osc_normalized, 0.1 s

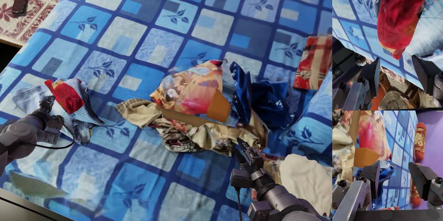R 465 -42 319, 73 49 -47, 48 11 87, 41. L 454 638 190, 69 35 -63, -72 20 -67, 42. Camera 147 72 1076, 42 15 -89, 33 -94 0

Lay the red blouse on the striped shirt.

[0.000, 0.000, 0.000, 0.000, 0.000, 0.000, 0.16, -0.104, 0.041, 0.125, 0.000, 0.000, 0.000, 0.17]
